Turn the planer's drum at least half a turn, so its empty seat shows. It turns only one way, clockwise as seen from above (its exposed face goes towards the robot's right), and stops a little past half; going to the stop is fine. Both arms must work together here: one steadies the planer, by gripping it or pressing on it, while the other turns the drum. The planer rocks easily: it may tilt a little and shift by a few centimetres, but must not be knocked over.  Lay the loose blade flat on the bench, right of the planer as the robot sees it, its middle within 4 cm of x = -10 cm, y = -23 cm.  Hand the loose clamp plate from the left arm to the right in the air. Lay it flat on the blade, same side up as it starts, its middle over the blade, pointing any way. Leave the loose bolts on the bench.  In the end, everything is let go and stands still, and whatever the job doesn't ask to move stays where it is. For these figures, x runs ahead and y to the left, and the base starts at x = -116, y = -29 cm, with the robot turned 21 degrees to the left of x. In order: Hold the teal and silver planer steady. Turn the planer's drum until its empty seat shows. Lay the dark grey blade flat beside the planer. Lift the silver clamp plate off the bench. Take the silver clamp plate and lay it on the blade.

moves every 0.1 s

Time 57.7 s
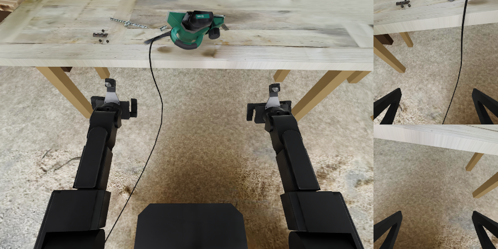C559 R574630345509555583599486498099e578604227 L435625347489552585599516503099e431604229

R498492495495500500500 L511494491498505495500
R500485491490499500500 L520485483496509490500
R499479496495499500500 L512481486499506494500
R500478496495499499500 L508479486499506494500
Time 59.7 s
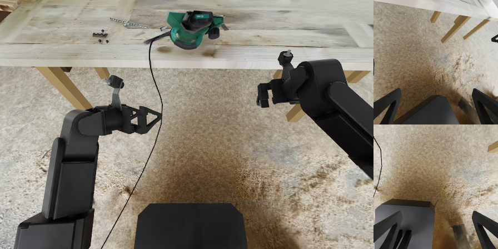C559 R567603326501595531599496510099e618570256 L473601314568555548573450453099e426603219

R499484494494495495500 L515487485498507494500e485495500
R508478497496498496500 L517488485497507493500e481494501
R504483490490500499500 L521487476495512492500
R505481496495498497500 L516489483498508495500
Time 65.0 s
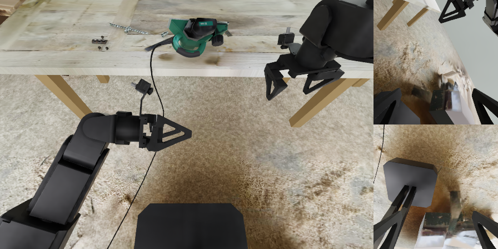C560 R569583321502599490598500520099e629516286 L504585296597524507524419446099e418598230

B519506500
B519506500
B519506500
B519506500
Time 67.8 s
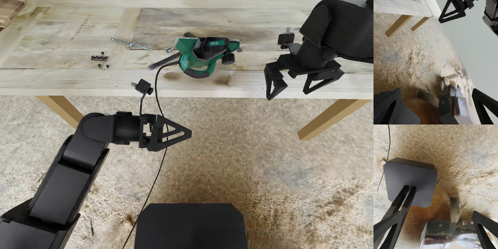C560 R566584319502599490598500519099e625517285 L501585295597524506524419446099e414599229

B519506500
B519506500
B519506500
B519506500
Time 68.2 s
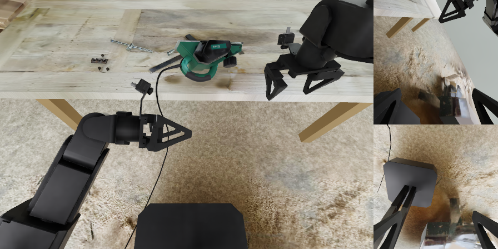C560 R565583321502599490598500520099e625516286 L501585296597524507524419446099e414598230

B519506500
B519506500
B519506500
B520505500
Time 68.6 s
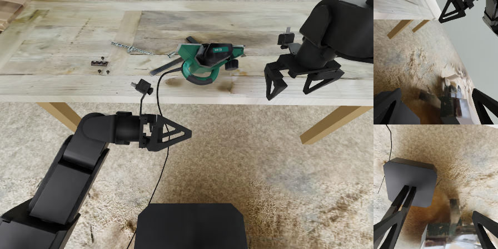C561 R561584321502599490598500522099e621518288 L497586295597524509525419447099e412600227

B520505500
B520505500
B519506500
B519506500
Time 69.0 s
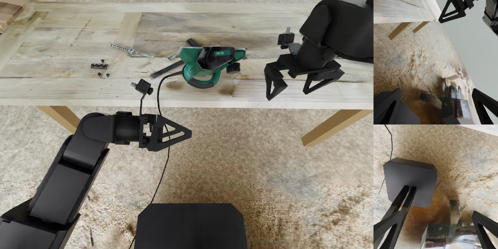C560 R564586314502599490598500519099e624520280 L500588290597524506524419446099e413602224

B519506500
B519506499
B519506500
B519506500
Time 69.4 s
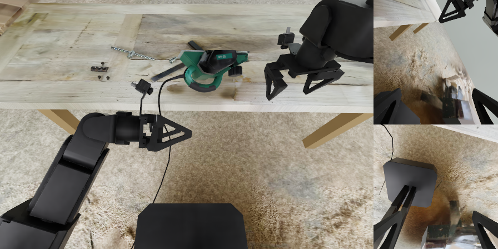C560 R566584321502599490598500520099e626518287 L501586295597524507524419447099e415600228

B519506500
B519506500
B519506500
B519506500
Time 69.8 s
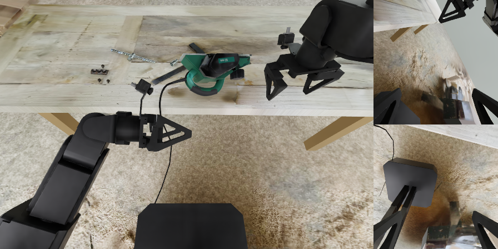C560 R565584319502599490598500519099e624518284 L500586294597524506524419446099e413600228

B520506500
B520505500
B520505500
B519505500
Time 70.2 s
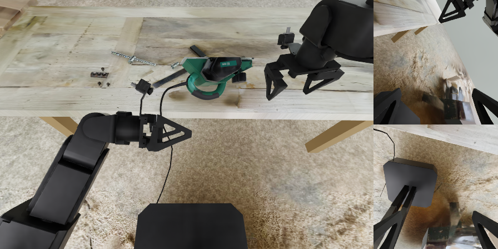C560 R565587322502599490598500520099e625520287 L501589297597524507524419446099e414602230

B519506500
B519506500
B519506500
B519506500
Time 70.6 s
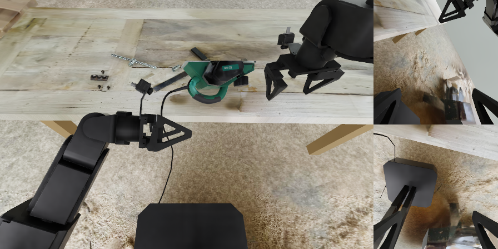C560 R564582319502599490598500520099e624515285 L499584294597524507524419447099e413597227

B519506500
B519506500
B520506500
B520506500
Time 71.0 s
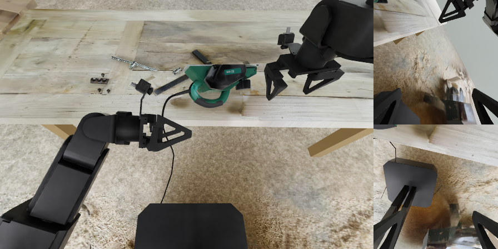C560 R566583322502599490598500520099e626516288 L501585297597524507524419446099e415598230

B520506500
B519506500
B519506500
B519505500
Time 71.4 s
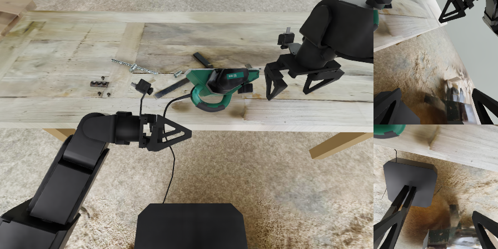C560 R565583319502599490598500519099e625517284 L500585294597524506524419446099e413599229

B519505500
B519505500
B519506500
B519506500
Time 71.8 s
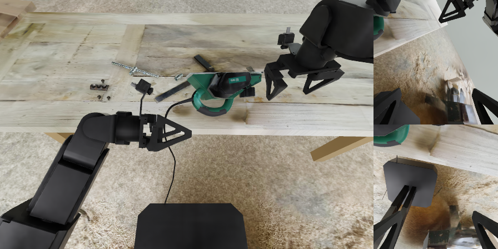C560 R566584321502599490598500520099e626517287 L501586297597524507524419446099e415599231

B520506500
B520506500
B520506500
B519506500
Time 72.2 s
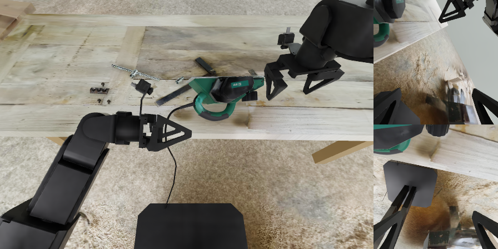C559 R564585322502599490598500520099e624518288 L499587297597524507524419446099e413600231

B519506500
B519506500
B519506500
B519506500
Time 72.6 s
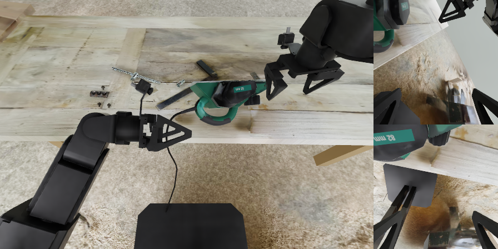C560 R563586316502599490598500520099e623519282 L499588291597524507524419446099e412601225

B519506500
B519506500
B519505500
B520505500
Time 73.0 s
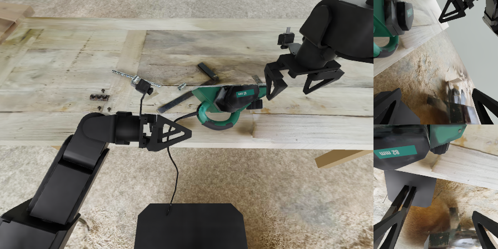C560 R568582322502599490598500520099e627515288 L503584297597524507524419446099e417597230

B520505500
B520506500
B519506500
B519506500
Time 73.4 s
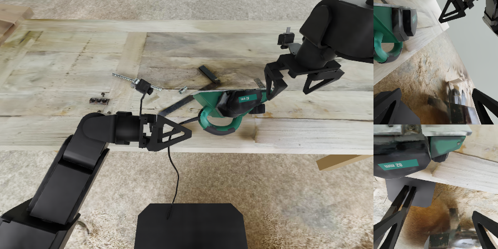C560 R564584320502599490598500520099e624518286 L500586295597524507524419446099e413600229

B519506500
B519506500
B519506500
B519506500
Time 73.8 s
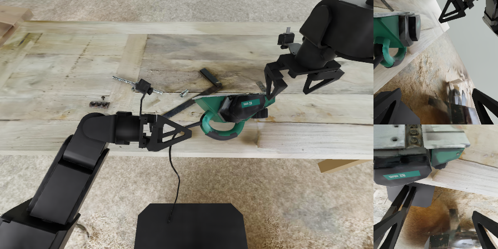C560 R568585322502599490598500519099e628519287 L503587298597524506523419446099e416601232

B519506500
B520506500
B520506500
B520506500
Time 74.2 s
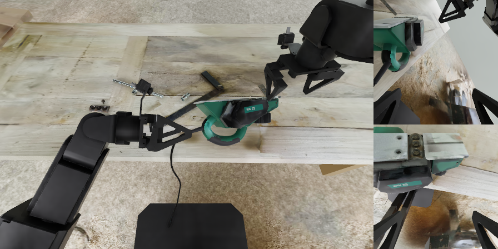C560 R562584321502599490598500519099e621518286 L497586297597524506523419446099e410600232

B520506500
B519506500
B519505500
B519505500
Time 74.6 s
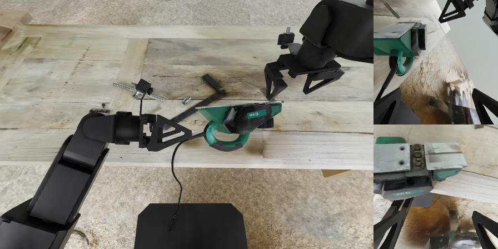C560 R565587318502599490598500519099e624520283 L500589294597524506524419446099e413602228

B519505500
B519506500
B519506500
B519506500
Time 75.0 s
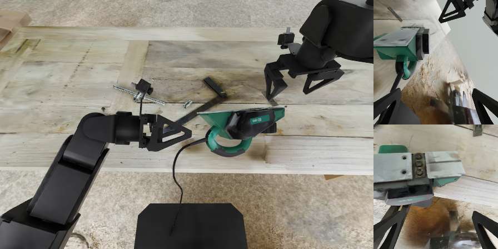C560 R562580319502599490598500520099e622513285 L497582294597524507524419447099e411595227

B519506500
B519506500
B519506500
B519506500
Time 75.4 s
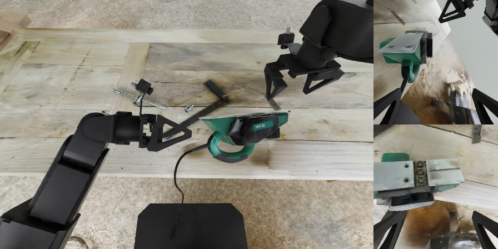C560 R566584319502599490598500520099e626518285 L502586294597524507524419446099e415600228

B519506500
B520506500
B520506500
B520505500
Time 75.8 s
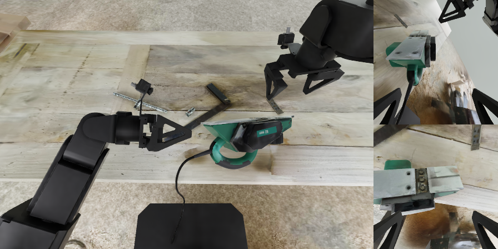C560 R566585319502599490598500520099e626519285 L501587295597524507524419446099e415601228

B520505500
B519505500
B519506500
B519506500
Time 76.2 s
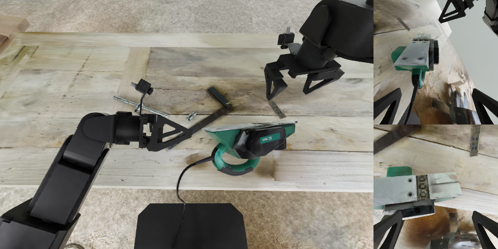C561 R566585321502599490598500520099e626519287 L502587296597524507524419446099e416601229

B519506500
B519506500
B514505500
B510503500
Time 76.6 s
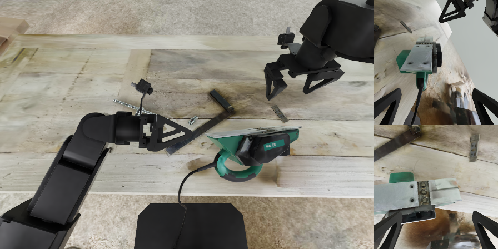C560 R566584320502599490598500519099e625517285 L501586295597524506524419446099e414599229

B505502500
hold
hold
hold
R501509500496496499500 L507513503
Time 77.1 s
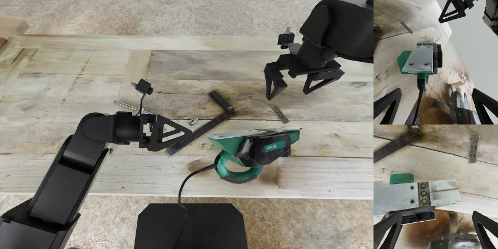C560 R566584320502599489598500521099e625517285 L501586295597524507524420445099e415600229

R501518499492492497500 L515526506501500501500
R503519500493495496500 L515529506
R499522500492493496500e484493516 L519526505
R498527498489490496500e480492520 L521529507500500500500
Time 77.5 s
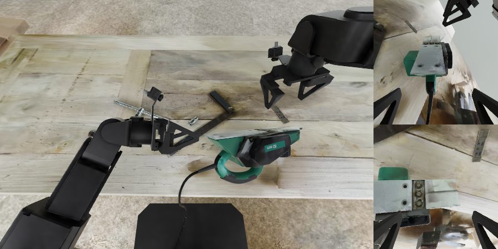C560 R567592318508597477595500531099e622517288 L506596297596526507525421444099e418601230

R501516502494494495500 L517521504
R501514504495494496500 L520515504
R501517500492490496500 L526513505
R499515501494494497500e481490516 L523509503
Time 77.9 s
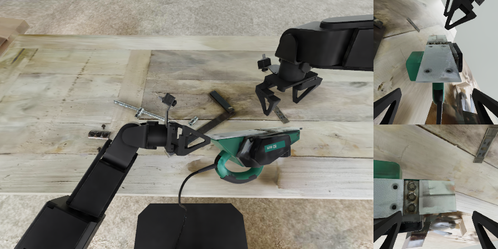C560 R568599319514594469591499540099e617516293 L514602299596526507525420445099e424604231

R498514499497497499500e483488513 L522506501499501499492
R502509499499497497500 L520506502500500500492
R500510499 L522504502
R498513495 L521503501
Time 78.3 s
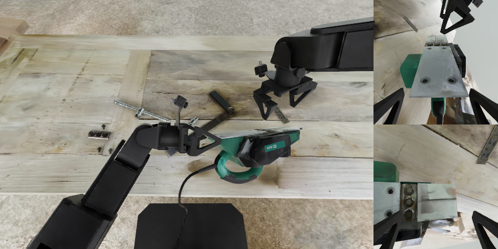C560 R569602319516593468591498542099e613514296 L520604299596525507525420445091e429605233

R497513493e492501506 L517503502
R498513491e492500506 L514503501
R498507492498498499500 L511501501
R496503496 L509501501
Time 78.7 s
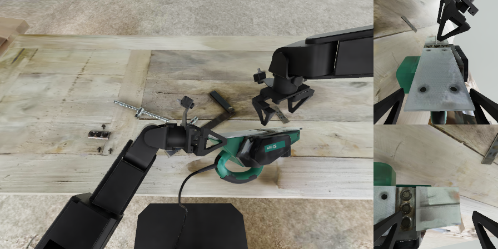C560 R569606316517593467591498542099e612515297 L524605300597525507525420445091e432606234

R496505496 L510501501
R496507494 L511502501
R496508492 L511501501
R496508491 L508501501
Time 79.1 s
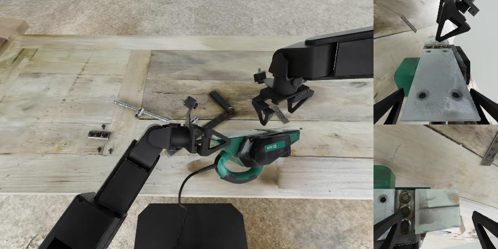C560 R570607316517593469591498541099e612515297 L526606300597525507525420445091e434607235

R496506491498498500500 L506500501
R496504494 L505500501
R496503495 L505499500501500500474
R496503495 L505499500501500499474
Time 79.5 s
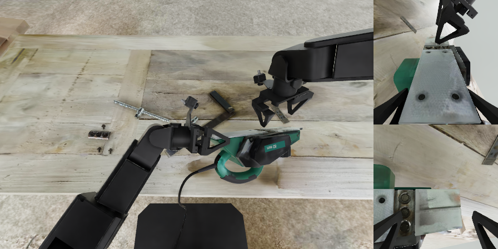C560 R570608316517593468591498541099e612515297 L527606300597525507525421444077e434607235

R496503495 L504500500500501499486
R496503495 L504502501499500500491
R496503495 L503503501499500500491
R497502497 L504502500499500500491
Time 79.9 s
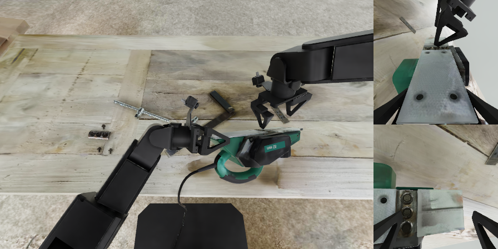C560 R569608315517593467591498542099e612516298 L527605300597525507524421444074e434607235

R499501499 L503503501
R499500500 L504502500
L504502500
L504502500
L504502500
L504502500
L503502501
L503502500
L503502501
L503502500
R501503497498500500500 L503502500
R501505495496500500500 L503502500
R502506494497501500500 L503502500
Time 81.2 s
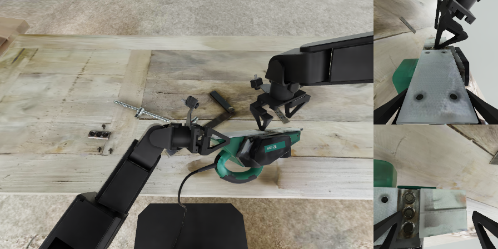C560 R568609313517592465590500544099e611517298 L527605300597525507524421444074e434607235

R503506496 L503502501
R504505495 L503502501
R504505494 L503502501
R505505493 L503502501
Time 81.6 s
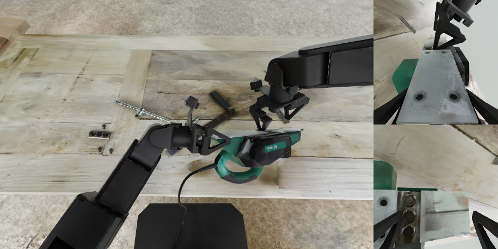C560 R568611313517592466590499543099e611517298 L527605300597525507524421444074e434607235

R506506491 L502502501
R508507491 L502502501
R510507491 L502502501
R512508491 L502502501
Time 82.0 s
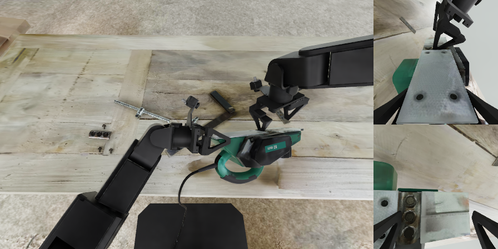C560 R568611313517593467590500544099e612517298 L527605300597525507524421444074e434607235

R515509491497501500500 L502502501
R517510490497501499500 L502502501
R520510490497503498500 L501502501
R521511489497503498500 L501502501
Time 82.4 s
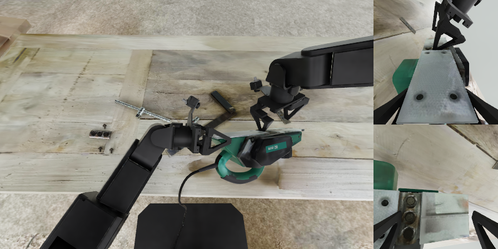C560 R568611313516593467589501546099e613518297 L528605300597524507524421444075e435607235

R523512488497503498500e514510489 L500502501
R524513486497504497500e514511488 L500502500
R522514483496505498500 L499503500
R520514484496503497500 L498503500
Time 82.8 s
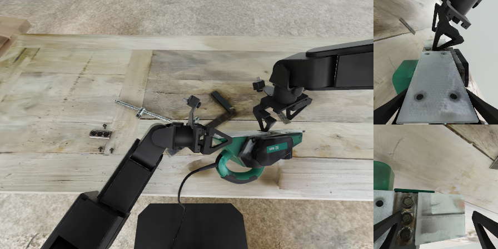C560 R571611313515594468589501546099e615519295 L528605300597524507524421444074e435607235

R518513485496503497500 L498503500
R515509490495503498500 L498503500
R513504496495503498500 L498503500
R511497507496503497500 L498503500
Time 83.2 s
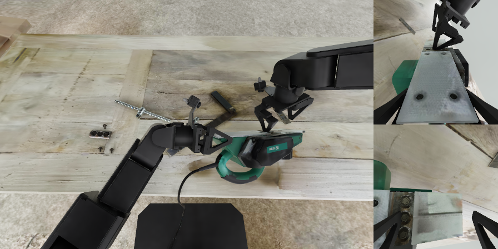C560 R572611313517592466589501545099e615518295 L528605300597524507524421444074e435607235

R506490518498503498500 L498503500
R501487522501503499500 L498503500
R494486523 L498503500
R489490511 L498503500
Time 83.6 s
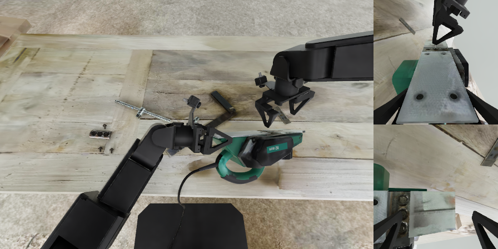C560 R572609317518591463590500544099e613517297 L528605300597524507524421444074e435607235

R490495504 L498504500
R491496500 L498504500
R492498498e495494503 L498504500
R493499496e495494503 L498503500
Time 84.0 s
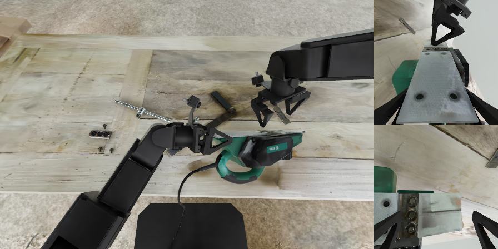C560 R569609316517592464591500542099e611517298 L528605300597524507524421444074e435607235

R497499497 L498503500
R498500496 L498503500
R497501495 L498503500
R498500496 L498503500
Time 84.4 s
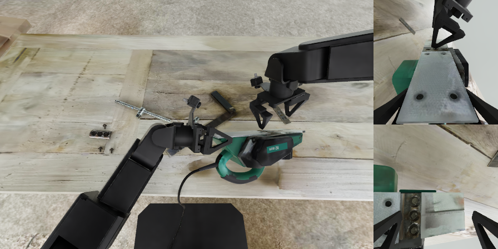C560 R568609315517592465590499543099e611516298 L528605300597524507524421444074e435607235

R499499498 L498503500
L498503500
L498503500
L498503500
L498503500
L498503500
